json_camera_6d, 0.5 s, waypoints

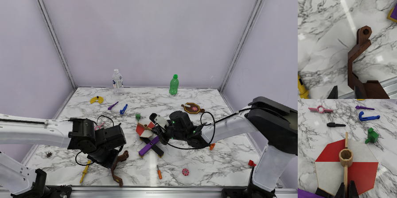R 24 158 711, -72 7 69, 52 -61 60, 4. L -163 256 592, 7 61 79, 93 25 -28, 24. Camera 659, 1 -77 -64
{"right": {"position": [0.024, 0.158, 0.711], "rotation": [-0.462, -0.792, -0.399, 0.518, -0.606, 0.604], "gripper": 0.004}, "left": {"position": [-0.163, 0.256, 0.592], "rotation": [0.366, -0.753, 0.548, 0.928, 0.248, -0.278], "gripper": 0.024}}

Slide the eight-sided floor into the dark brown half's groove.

{"right": {"position": [0.015, 0.207, 0.652], "rotation": [-0.488, -0.738, -0.466, 0.289, -0.641, 0.712], "gripper": 0.000}, "left": {"position": [-0.158, 0.251, 0.588], "rotation": [0.383, -0.760, 0.526, 0.920, 0.259, -0.295], "gripper": 0.023}}
